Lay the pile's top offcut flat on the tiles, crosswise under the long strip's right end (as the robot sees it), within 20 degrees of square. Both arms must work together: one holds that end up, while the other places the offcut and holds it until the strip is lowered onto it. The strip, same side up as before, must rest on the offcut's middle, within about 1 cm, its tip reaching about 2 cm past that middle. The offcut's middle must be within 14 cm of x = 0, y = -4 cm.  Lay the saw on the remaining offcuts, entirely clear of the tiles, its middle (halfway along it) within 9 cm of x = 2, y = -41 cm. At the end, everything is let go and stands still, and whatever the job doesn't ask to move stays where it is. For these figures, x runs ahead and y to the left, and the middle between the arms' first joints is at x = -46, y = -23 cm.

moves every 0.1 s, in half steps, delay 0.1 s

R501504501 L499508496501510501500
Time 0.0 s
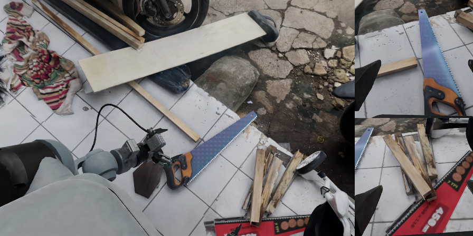C571 R562749237549561562578501437101e476668122 L498743311571558540550498413101e370667241

R501506504499498501500 L499514490503520506500
R506514511499494501495 L494530486506538511491
R508522517499492501495e541520496 L494540477507554513491
R511534520494490503490e551528500 L489546480510560516486
R513540524492488503493 L489548477508562517491
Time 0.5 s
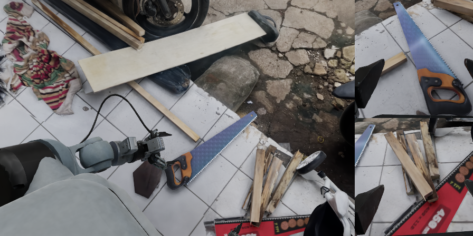C571 R563753239545563563581500441096e482671122 L497751305576564514514505401091e366666260

R517542531494486503488 L493546476507562516488
R517546531494484503491 L492548477508560514492
R520548528493484504488 L492548477508560514488
R517548528493484504492 L490548476508562517491
R517542526494486503489 L493546479510562516487
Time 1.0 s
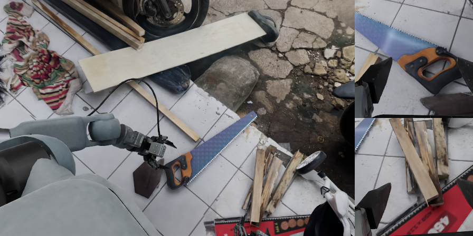C571 R567764246535568565588500453079e495680126 L494763297563574477457509410073e370666289

R514540523494488503493 L494546477508562514491
R513536521493490501491 L493548476507560516488
R511532520494490503494 L496546479507560516492
R508526517496490501493 L497544480507560513489
R511524511496492501500 L499542479507558513492
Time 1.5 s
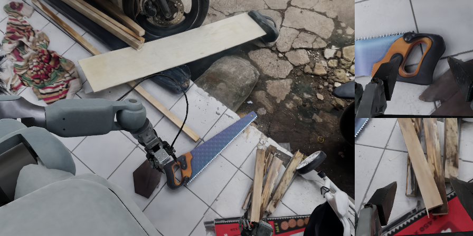C571 R571772251527572564592500461067e505685131 L491774291532583455414505448057e386673307

R506520511497494503495 L499536482506546511491
R506516509 L501528484503538508494
R503510506497498500500 L497520492503526506495
R500508506e520500500 L501512496503514503500
R500502506e517498497 L500506497501506501500
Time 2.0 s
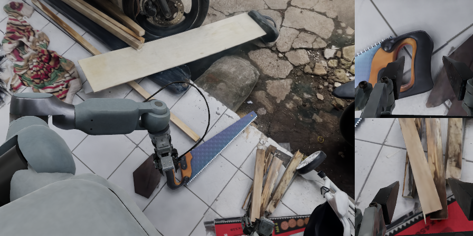C571 R572775253525573563593500464063e509687133 L490781288511587452403500476047e399680311

hold
hold
hold
R504510504497496503500 L499512499499502501500
R506518509493492504500 L499522499
R513534516487486504493 L497540497501504501500
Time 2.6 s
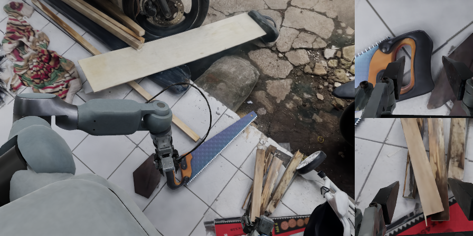C571 R572777254522575562594500466063e514688134 L490783287510587451402499478046e401682311

R513548521483482506493 L499552499
R515548518489490503495 L499552496
R510542513 L496548501
R499538507 L499536501e518508501
R500530506 L500530503e517506503
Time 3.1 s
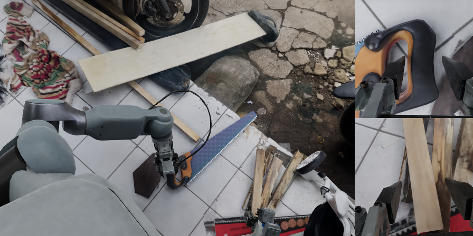C571 R574788258516580558596500474057e522691141 L490795287509587452402499479046e405685309

R501518504 L500518503
R499512501e511498503 L500512500
R499506501500500500460e510496499 L500506500500500500460
R500502500500500500460 L503502500500502500460
R499500501500500500460 L501500501500500500466
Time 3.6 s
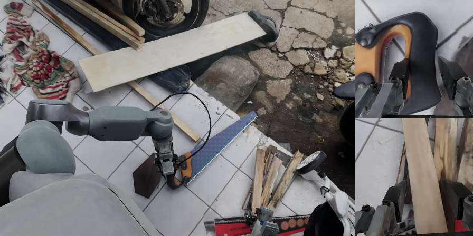C571 R575791258516580558596500473032e523692142 L490797287509587451402499480033e407686309

R500500500500500500468 L503500500500500500467
R500500500500500500468 L501500501500500500467
R500500500500500500468 L501500501500500500467
R500486500 L500488500
R500474500 L500474500
R496454493507504499490 L503448500
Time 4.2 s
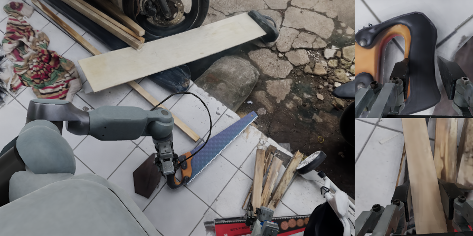C571 R574789258515580557596500474032e522691140 L489796287508587452402498480034e406685310

R492440483511508497490 L506430500
R486446477513510496490 L507432499
R486452480513510496490 L507442496
R489470483508508497490 L504462496
R494480489506506497490 L504474499
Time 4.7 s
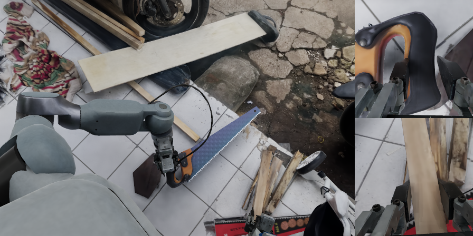C571 R572777254522574563594500467032e516686133 L490782287508587452402498480034e402681313

R499488496e500490489 L501486499
R499494499e507494493 L501494499e497492508
Le497492508
R499496504 L501496501
R500496503 L503496503
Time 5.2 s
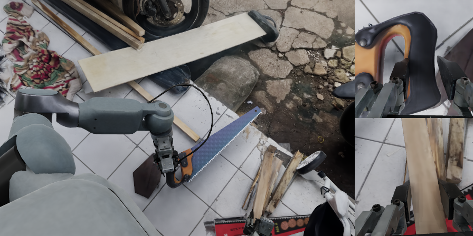C571 R572776253524573564594500465032e515685131 L489781287508587451402498480034e401680314

L504496501
L504496501
L504498501
hold
hold
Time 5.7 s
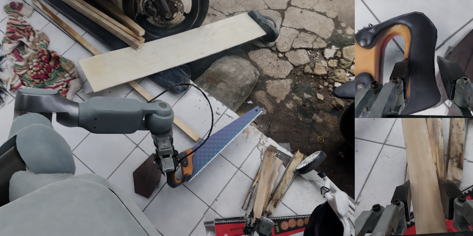C571 R572776253524573564594500465032e514685130 L490781287508587451402498480034e402680314

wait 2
R496482501503502500490 L516500490500496500490
R492464503504506499490 L533500479499492499490
R484426501508514497490 L569496454499484499490
R480396503513520496490 L592496437500480500490
R487378499516520493490 L608492424499478496490
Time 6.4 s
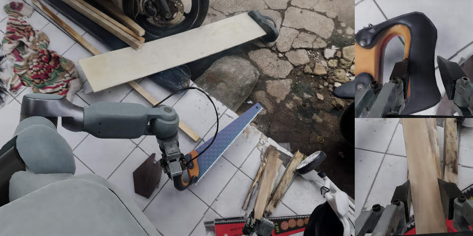C571 R570763253532569565590500457032e508681127 L502781280513587453405498469034e407685310

R496374493518518490490 L608494427499478499490
R504374487517518489490 L606496428499478499490
R506374486516518490490e458458469 L608496427499476499490
R509376486516516490490e462460473 L604500428500476500490
R507382487516514490490 L605500427499478499490
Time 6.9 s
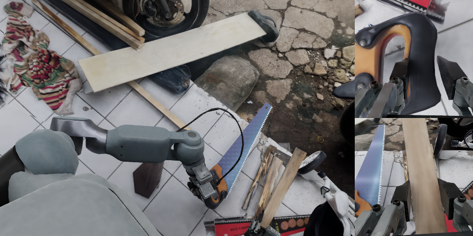C571 R571732250548556567582499443032e494673120 L530780262525587457414499449034e423697297

R506404489514514492490 L606502428499482499490
R506422492511512494490 L604506431500486500490
R503452494507508496490 L605508430500486500490
R501468496504504496490 L604510428499486501490
R500488497 L582518441499488501490
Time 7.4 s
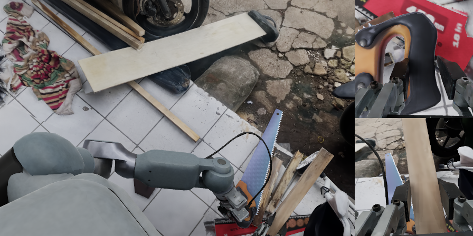C571 R572715248557547567577500436032e487668118 L558781244532586461423499436034e442703284

R501496499 L564524456501490501490
L530536479501494501490e537496486
L513536487e523496503
L500536500
L499528499
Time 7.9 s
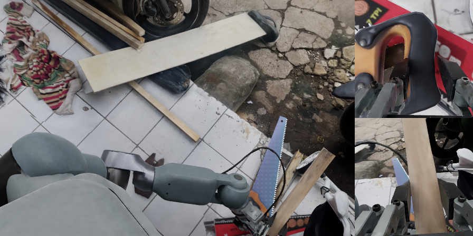C571 R572714248557547567576500436032e487667117 L566788239534587463427500432034e453703277

Re510498496 L501514493
Re511496494 L501508496
L503502494e508496514
L503498494e508496514
hold
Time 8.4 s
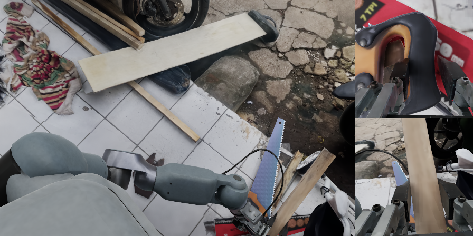C571 R572714248557547567576499435032e487667117 L566790238534586463426499432034e454703278

hold
hold
L501498496
L501498496
hold
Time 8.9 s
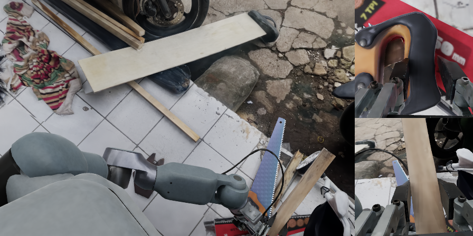C571 R572714248557547567576500435032e488667117 L566790238533587463426500433034e454703279

hold
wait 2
L500500500500500500514
L500500500500500500513
L500500500500500500511
L496504501
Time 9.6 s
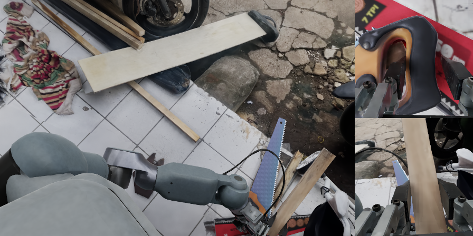C571 R572714248557547567576500435032e488667117 L567790238534586463426500433045e455703279

L496506501
L496506501
L496504501
L497486500
L497470500
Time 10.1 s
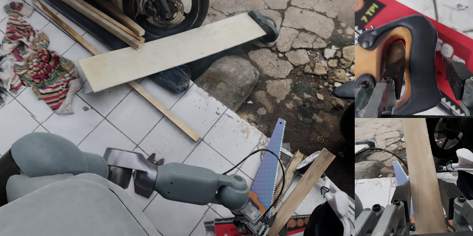C571 R572714248557547567576500435032e488667117 L566789238534587463426500433045e454702280

L499440501
L497420506
L481434541e473492552
L463458576e454490565
R491518511491494506490 L442486609
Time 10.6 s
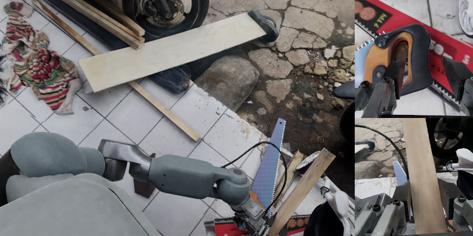C571 R572714248557547567576500435032e492669118 L561776246533587463426499433045e447701288

R483536523484490510490 L442488611
R470564547472480517490 L434494616500500500506
R457590562460472522490e701556535 L433496617500500500506
R457594573457468522490e838508551 L434496616500498500505
R459602569452464520490 L432496616e438476534
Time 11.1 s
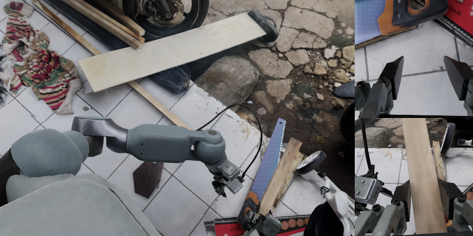C571 R563732260535572560586500450032e519676128 L545775275533586462426499433051e431696303

R453614563452466520490e798458658 L432496616e442474529
R456622561450468518490e737456690 L433498617
R457626559470486507490e624500662 L432502619
R460622565492504494490e529544623 L429508619
R435618556503512494490 L430518617493496496500
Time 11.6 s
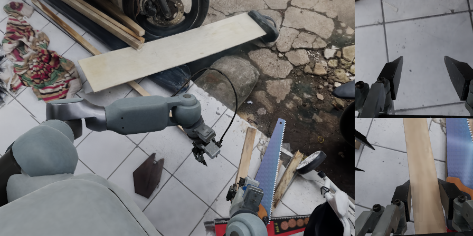C571 R549758277518587546592501462032e563677156 L528774305534586462426500433052e418688312

R431610552509516494490 L432524616486492489500
R429610548509516494490 L426538619484490487500
R431610544507514496490 L426542616484490487500
R442592535506512497490 L437538599484490490500
R453578527503510497490 L450530586487490493500
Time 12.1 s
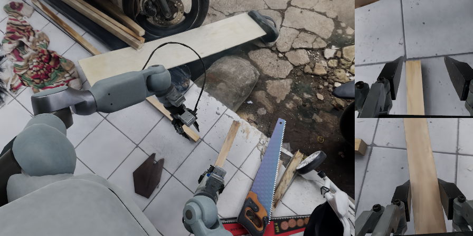C571 R533782291529581551586501450032e549693173 L512780331547575453429500430052e413684316

R470552518503508497490 L469520556492492494500
R479534510 L479514535494494497500
R492518503 L491508514
R493506501 L500502506
R494502500
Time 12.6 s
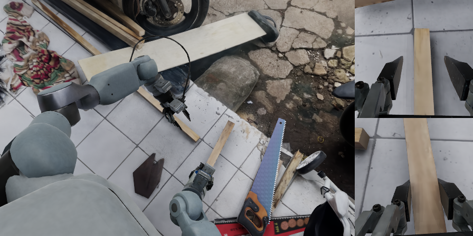C571 R529790294532580550584500446032e542698179 L507784339551571451432499427052e417684318

R494500500
R494500500
R494500500
R496500501
hold
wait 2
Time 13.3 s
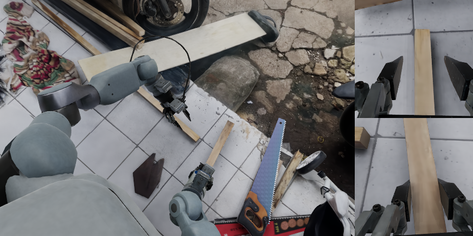C571 R529790294532580551585500447032e542698179 L508783339551571451432499427052e418684318

hold
L500510500
L499518501
L496534501
L494548500503500500500
L494548500
L494542500
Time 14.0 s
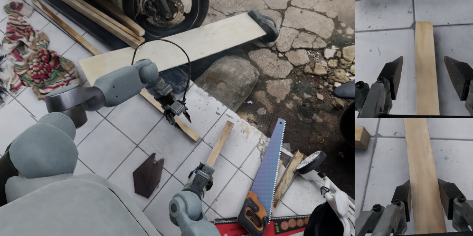C571 R529790294531580551585500447032e542698179 L508791338551571452431500427052e423686317

L496530504
L496526501
L496518501
L497512500
L497506503500500500460
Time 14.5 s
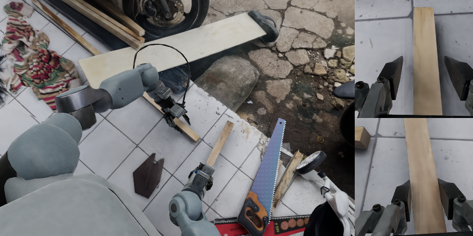C571 R529790294531580551585500447032e542698179 L507796339551571452432500427052e428687317

L499504501500500500460
L497502500501500501460
L497502500501500501473
L496502499500500500473
L496504499499500501473
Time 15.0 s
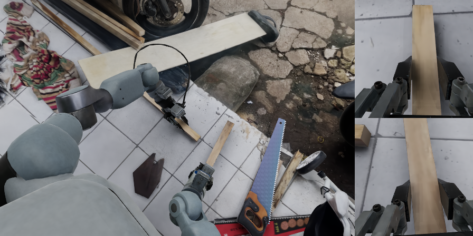C571 R529790294531580551585500447032e542698179 L508796339551571452432500427028e427687317

L497494500
L499484501
L510472490
L521462479
L524460479
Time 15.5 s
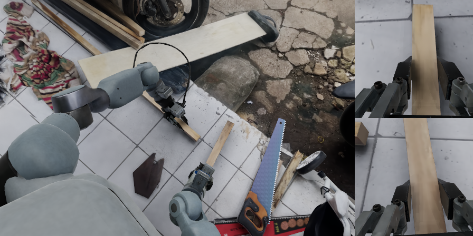C571 R529790294531580551585500447032e542698179 L509792337550572452432498427028e424686317

L517464486
L507476496
L503484497
L501492499
L500496500
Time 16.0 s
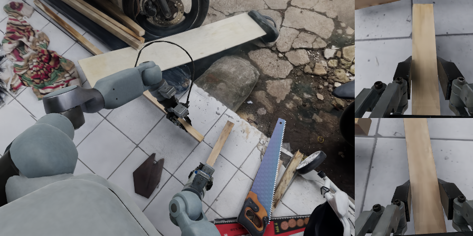C571 R529790294531580551585500447032e541698179 L511787335551571452432499427028e420686316

hold
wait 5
R490508510
R482514518
R465526532501498499490
R455538539500496497490
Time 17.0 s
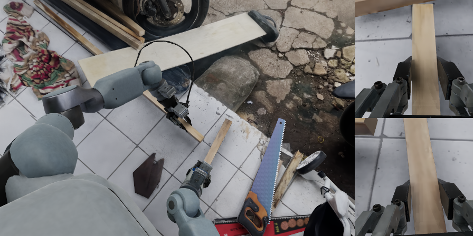C571 R525792299532580552585501447032e538699183 L511787335551571452432499427028e419686316

R449532539
R456520535
R467510530
R473506524
R484504513
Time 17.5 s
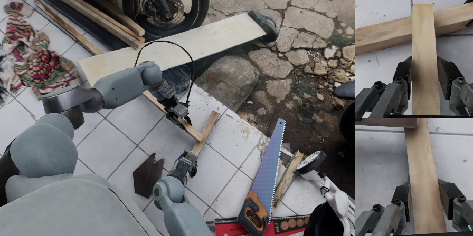C571 R514796308531580552586500448032e530702193 L511787335551571452432499427028e419686316

R490502507
hold
hold
R501502499
hold
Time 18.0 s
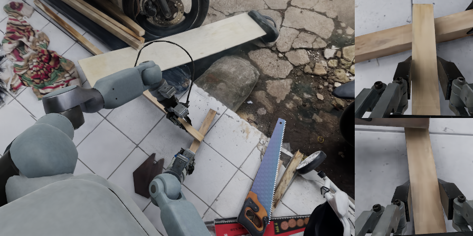C571 R512796310531580552586500448032e528702196 L511787335551571452432499427028e420686316

hold
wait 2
R501504501 L500504500
R503508503 L500508500
R504508504 L501510499
R504506504 L504508501
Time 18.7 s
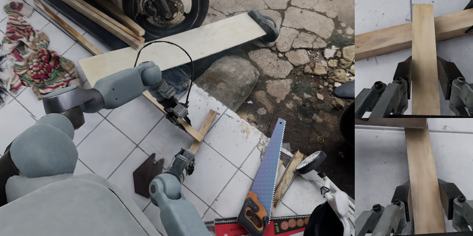C571 R512797310531580551586500448032e528702196 L510788335550571452432499427028e420686316

R503504503 L504504501
L504502501
L506500500
L506500500
L506504500
L506506500
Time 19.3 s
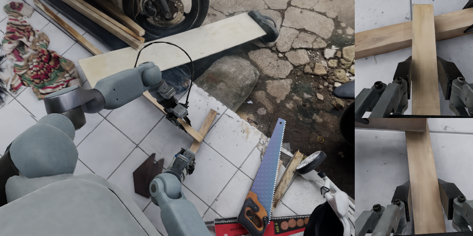C571 R513797310531580552586500448032e528702197 L510789335551571452432499427028e421686316

L503506500
Re513496504 L503504500
Re513496504 L501504499
L501504499
L501504499
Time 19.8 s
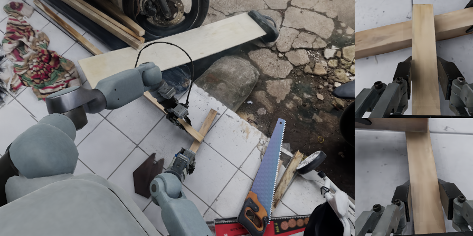C571 R513797310531580552586500448032e529701198 L511789336551571452432499427028e422686316

L500504497
L500504497
L500504497
L500502497
L500502497
L500504497500500500527
L500502497500500500527
L500502497500500500523
L499500501500500500507
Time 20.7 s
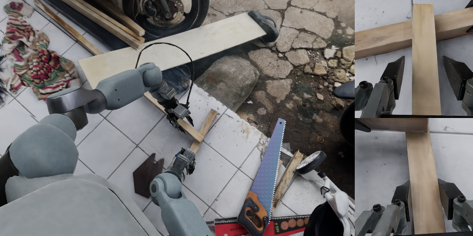C571 R513797310531580552586500448032e529701198 L511790335551571452432499427053e421686316

hold
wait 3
R500500500500500500523 L497484503
R500500500500500500523 L496472504
R500500500500498500521 L491446508
R501498501501500501507 L489424508
